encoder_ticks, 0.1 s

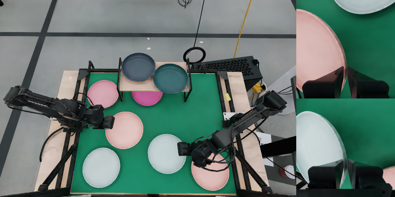R joints 35 87 51 -29 14 -62, -154 -162 84, -2 48 -88, 7 -88 -48, 6. L joints -12 52 36 -47 -2 -93, -42 246 116, -7 -45 -89, 12 88 -46, 5. Camera -276 28 1013, 41 0 -91, 1 -100 0
2444,3033,2624,1714,2213,1338,6,1917,2641,2460,1518,2026,984,5

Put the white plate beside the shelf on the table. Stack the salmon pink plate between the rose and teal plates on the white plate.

2362,3131,2665,1818,2088,1081,0,1917,2641,2460,1518,2026,984,0
